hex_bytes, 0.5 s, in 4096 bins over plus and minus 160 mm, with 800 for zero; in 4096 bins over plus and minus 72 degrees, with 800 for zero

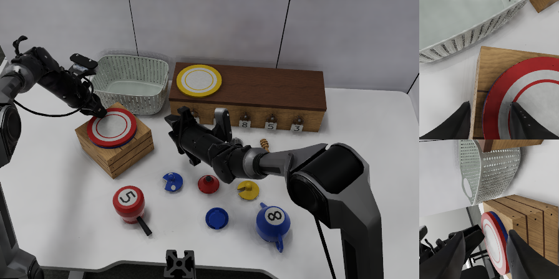R -85 745 612, -60 35 72, 15 93 -33, 35. L -283 778 692, 37 90 23, 75 -15 -65, 31. Camera 891, 0 79 61, 100 0 0

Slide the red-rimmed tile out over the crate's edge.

48EA3D8A99117EA760A507CB94982F800800800B38
